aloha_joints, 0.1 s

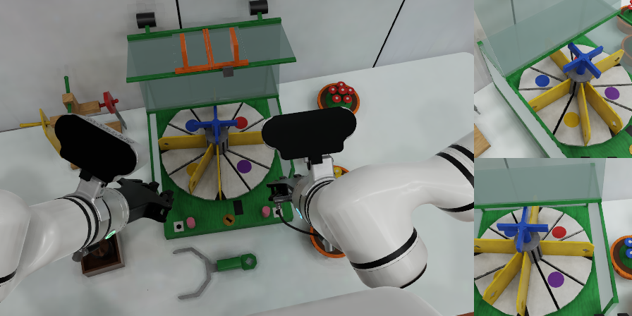R joints 71 93 -157 -115 38 88 114, 339 -94 152, 50 -1 -87, -3 -100 0, 14. L joints -67 -64 177 114 -24 -32 -83, 361 102 151, 42 -36 -83, -66 -75 -1, 19. Camera 103 35 782, 42 -8 -90, -19 -98 0
[-1.173, -1.118, 3.091, 1.988, -0.422, -0.556, -1.449, 0.30, 1.238, 1.622, -2.743, -2.002, 0.664, 1.536, 1.989, 0.23]

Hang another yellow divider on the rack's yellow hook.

[-1.280, -1.200, 3.051, 1.889, -0.715, -0.588, -1.302, 0.28, 1.179, 1.555, -2.740, -2.100, 0.644, 1.556, 1.980, 0.24]
